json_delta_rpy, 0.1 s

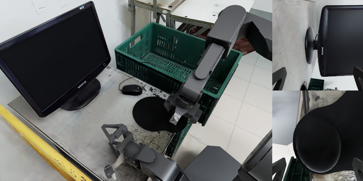R 306 91 45, 8 0 -100, 96 26 8, 96. L 386 390 113, 96 24 -17, 16 4 99, 99. Camera 101 502 677, 51 -43 -75, -64 -77 0

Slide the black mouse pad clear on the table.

{"right": {"position": {"x": 0.1, "y": -0.4, "z": -5.1}, "grip": 0.98}, "left": {"grip": 1.00}}
